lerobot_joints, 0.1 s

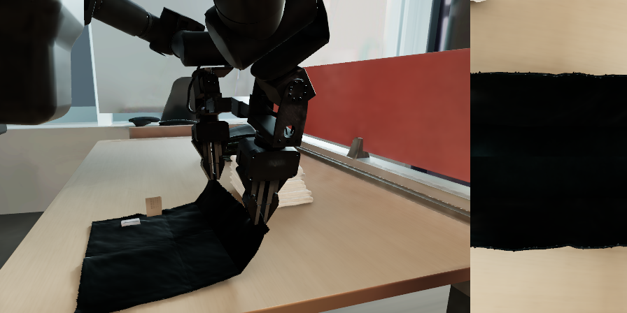R joints -81 -61 109 -122 -29 46 37, 333 -199 95, -4 23 -97, 100 6 -3, 9. L joints 103 142 80 -119 64 66 -3, 315 59 93, 1 -22 -98, -100 -6 0, 9. Camera 163 -649 296, 27 94 -22, 96 -28 0
{"right_j1.pos": -81.2, "right_j2.pos": -60.7, "right_j3.pos": 109.5, "right_j4.pos": -122.4, "right_j5.pos": -29.4, "right_j6.pos": 46.1, "right_j7.pos": 36.9, "right_grip.pos": 9, "left_j1.pos": 103.2, "left_j2.pos": 142.4, "left_j3.pos": 79.6, "left_j4.pos": -119.2, "left_j5.pos": 63.6, "left_j6.pos": 66.4, "left_j7.pos": -3.3, "left_grip.pos": 9}

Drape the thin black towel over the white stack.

{"right_j1.pos": -81.2, "right_j2.pos": -60.7, "right_j3.pos": 109.4, "right_j4.pos": -122.3, "right_j5.pos": -29.4, "right_j6.pos": 46.3, "right_j7.pos": 37.0, "right_grip.pos": 0, "left_j1.pos": 102.9, "left_j2.pos": 142.4, "left_j3.pos": 79.6, "left_j4.pos": -119.1, "left_j5.pos": 63.6, "left_j6.pos": 66.3, "left_j7.pos": -3.2, "left_grip.pos": 0}
